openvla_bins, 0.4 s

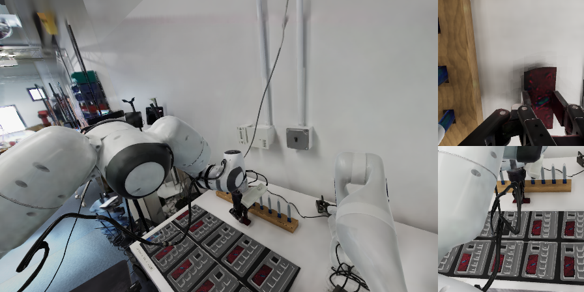R 115 341 841, 17 92 34, -72 35 -59, 29. Camera 644, -16 -93 -34

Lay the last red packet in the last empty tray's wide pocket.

96 119 106 142 209 157 0
